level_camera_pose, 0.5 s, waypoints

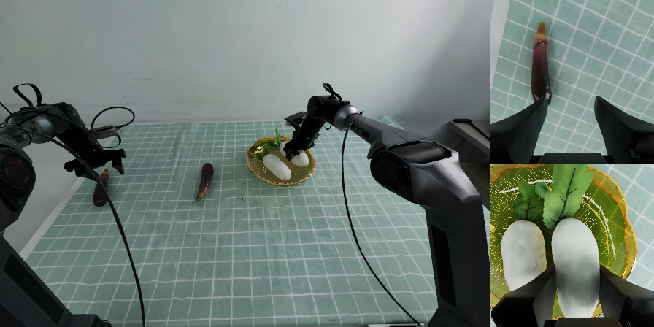R 167 472 510, -15 97 21, 83 1 56, 45. L -432 437 394, -7 99 12, 92 1 40, 63. Camera 539, -1 71 70, 100 2 0
R542618377485597521583501556045 L392609349493599512592501540063

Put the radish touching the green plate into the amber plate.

R542622378487597520583500555000 L381611348494599513590499544063
